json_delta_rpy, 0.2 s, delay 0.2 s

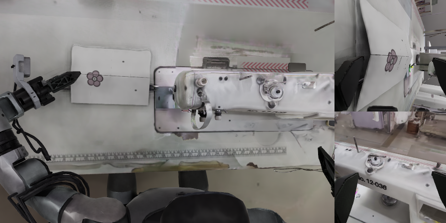R 170 -272 308, 87 40 -28, 41 -91 -3, 82. L 287 247 59, 54 -76 -36, -1 -43 90, 81. Camera 207 118 752, 1 -15 -99, 5 -99 15

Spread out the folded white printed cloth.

{"left": {"position": {"x": 0.3, "y": -0.4, "z": 0.6}, "grip": 1.00}}
